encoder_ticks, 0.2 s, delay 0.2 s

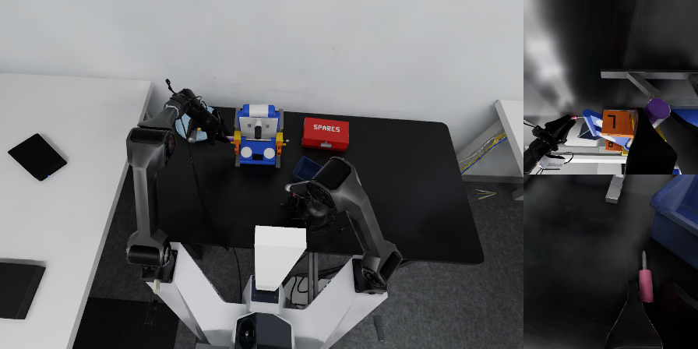R joints 50 131 -28 32 -52 6, 273 -105 17, 69 18 -70, 24 -97 -1, 26. L joints -3 134 -99 -36 64 -78, 456 160 111, 1 -53 -85, 100 1 0, 20. Camera -150 14 988, 46 1 -89, 5 -100 2
2620,3535,1732,2411,1454,2118,26,2018,3576,919,1635,2771,1166,20

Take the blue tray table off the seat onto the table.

2616,3394,1738,2454,1586,2187,31,2018,3576,919,1635,2771,1166,8
